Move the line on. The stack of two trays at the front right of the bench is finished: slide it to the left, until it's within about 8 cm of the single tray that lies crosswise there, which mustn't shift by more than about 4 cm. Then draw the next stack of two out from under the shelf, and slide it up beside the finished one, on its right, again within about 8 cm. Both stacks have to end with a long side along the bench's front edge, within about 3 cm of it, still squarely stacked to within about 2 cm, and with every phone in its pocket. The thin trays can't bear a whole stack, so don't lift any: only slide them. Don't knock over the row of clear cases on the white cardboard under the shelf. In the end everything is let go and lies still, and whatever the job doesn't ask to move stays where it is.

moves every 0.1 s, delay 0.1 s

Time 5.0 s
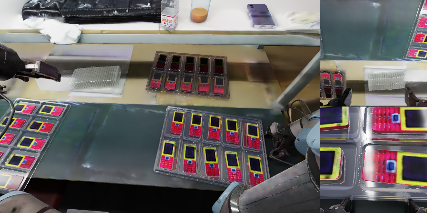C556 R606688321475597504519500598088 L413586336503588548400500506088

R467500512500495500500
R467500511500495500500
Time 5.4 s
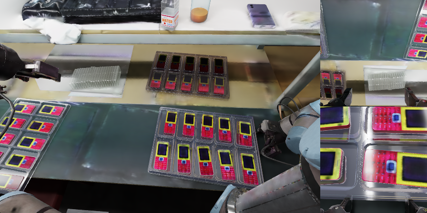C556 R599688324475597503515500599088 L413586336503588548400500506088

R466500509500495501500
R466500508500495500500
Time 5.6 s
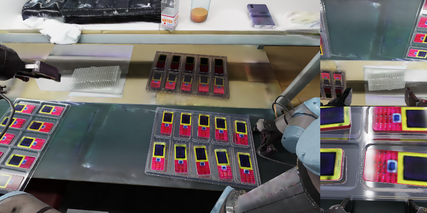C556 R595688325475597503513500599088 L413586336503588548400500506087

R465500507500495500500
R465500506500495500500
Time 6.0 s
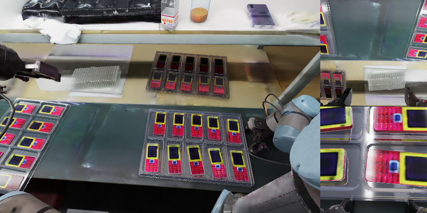C556 R587688327475597502509500600088 L413586336503588548400500506088

R465500505500496501500
R465500504500496501500
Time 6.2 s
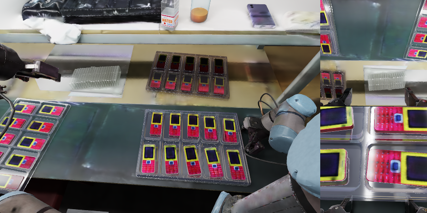C556 R583688327475597502507500600088 L413586336503588548400500506088

R465500503500496501500
R465500502500497500500
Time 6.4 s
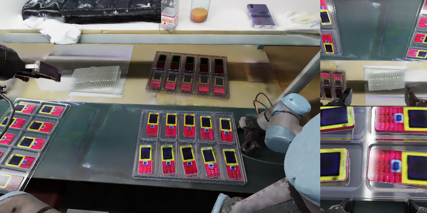C556 R579688328474597501506500600088 L413586336503588548400500506088

R465500501500497500500
R465500501
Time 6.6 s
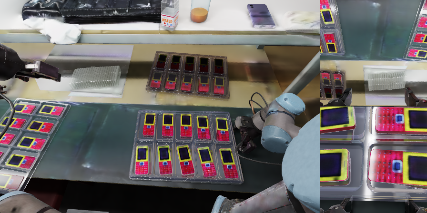C556 R575688328474597501504500600088 L413586336503588548400500506087

R465500501500497500500
R465500500
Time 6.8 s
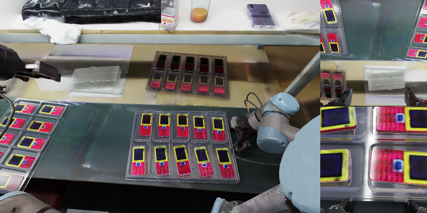C556 R571689329475597501503500600088 L413586336503588548400500506087

R465500500
R465500499500498501500
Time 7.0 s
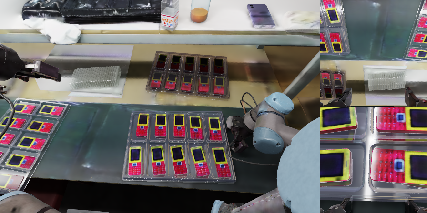C556 R567689329475597500503500600088 L413586336503588548400500506087

R465500498
R465500498500498501500
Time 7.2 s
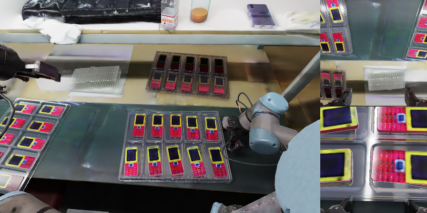C556 R563689329475597500502500600088 L413586336503588548400500506088

R465499497
R466499497
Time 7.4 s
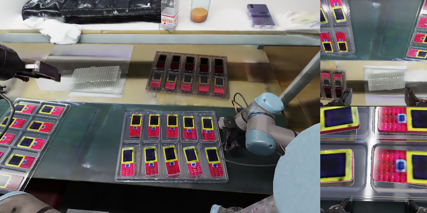C556 R559689328474597500501500600088 L413586336503588548400500506088

R465499497
R465500497
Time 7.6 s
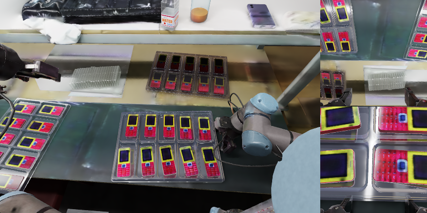C556 R555689328474597500501500600088 L413586336503588548400500506087

R465500497
R465500496
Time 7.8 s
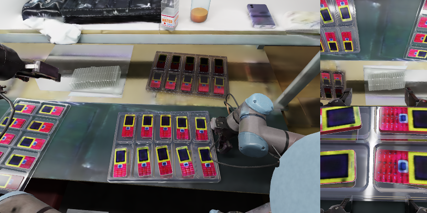C556 R552688328474597500501500600088 L413586336503588548400500506087

R466500496
R466500495
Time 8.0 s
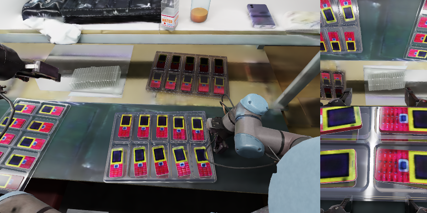C556 R548688328474597500501500600088 L413586336503588548400500506087

R466500495
R465500494
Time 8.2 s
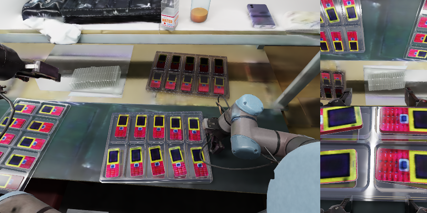C556 R544688327474597500501500600088 L413586336503588548400500506087

R465500494
R465500494
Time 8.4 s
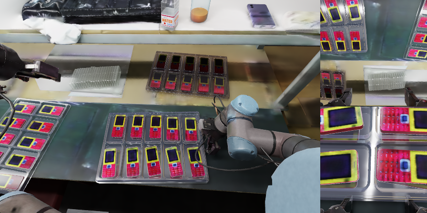C556 R540688327474597500501500600088 L413586336503588548400500506087

R465500494
R465500494
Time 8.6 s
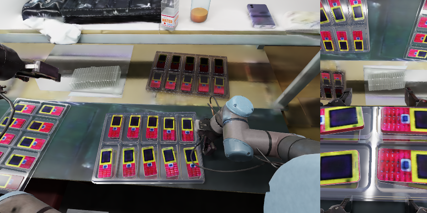C556 R536688326474597500501500600088 L413586336503588548400500506087

R466500495500501500500
R466500496
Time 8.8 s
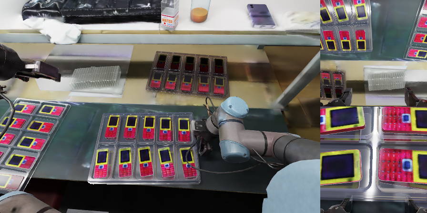C556 R532689325474597500501500600088 L413586336503588548400500506087

R466499497
R466499498
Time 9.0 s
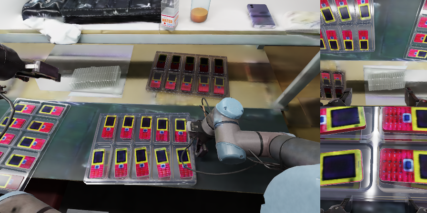C556 R528689324474597500501501600088 L413586336503588548400500506087

R465499498500501500500
R466499498
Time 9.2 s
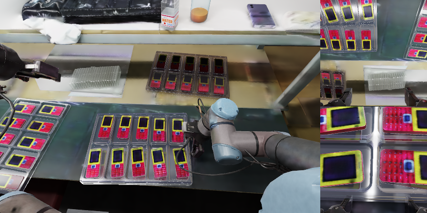C556 R524689324474597500502501600088 L413586336503588548400500506087

R466499498501502500500
R466499498
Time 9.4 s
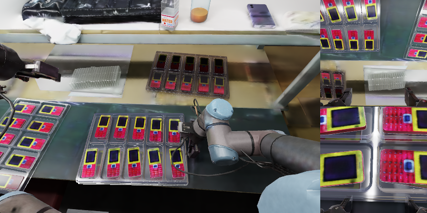C556 R520689323474597500502501600088 L413586336503588548400500506087

R465499498
R465499499500502500500
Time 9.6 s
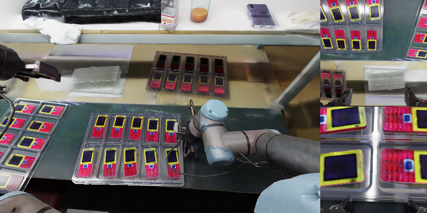C556 R516689323474597500503500600088 L413586336503588548400500506087

R465499500
R465499501
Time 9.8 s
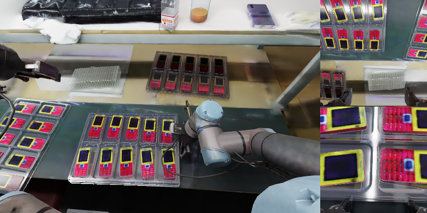C556 R512689323475597501504500600088 L413586336503588548400500506087

R466499502500502501500
R466499503
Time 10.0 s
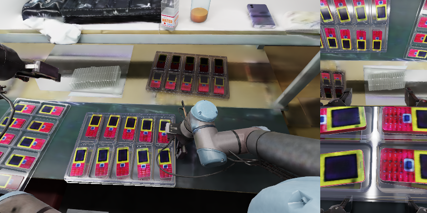C556 R508689323475597500504501600088 L413586336503588548400500506087

R466499504
R466499504
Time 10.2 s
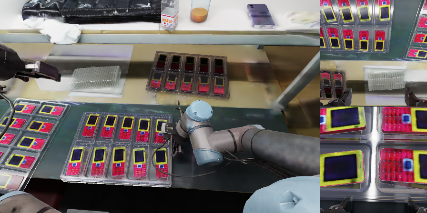C556 R504689323474597501505501600088 L413586336503588548400500506087

R465498505
R466498505501501500500
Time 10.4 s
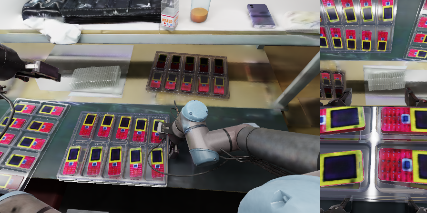C556 R500689323474597501506501600088 L413586336503588548400500506087

R466498505
R466499506
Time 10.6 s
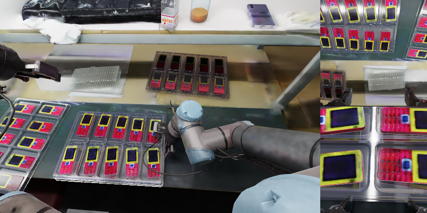C556 R496689324474597501506501600088 L413586336503588548400500506087

R469499506
R472499505
